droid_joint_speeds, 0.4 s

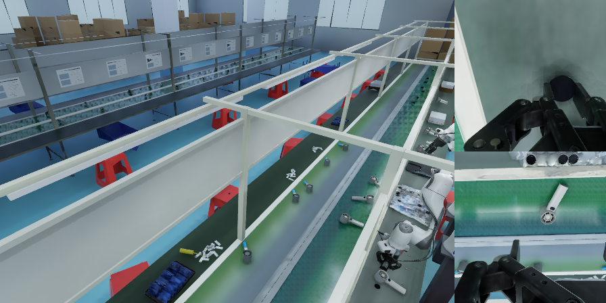R joints -4 -62 -7 -161 -2 125 -8, 345 -273 393, 45 1 -89, 2 100 2, 88. L joints 30 31 23 -121 -30 150 -8, 341 686 29, 5 0 -100, -99 14 -5, 29. Camera 415 2119 1449, 54 -68 -49, -78 -62 0

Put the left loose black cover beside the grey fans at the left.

[0.00, 0.00, 0.00, 0.00, 0.00, 0.00, 0.00, 0.00, 0.03, -0.01, -0.03, 0.00, 0.03, 0.01, -0.01, 0.78]
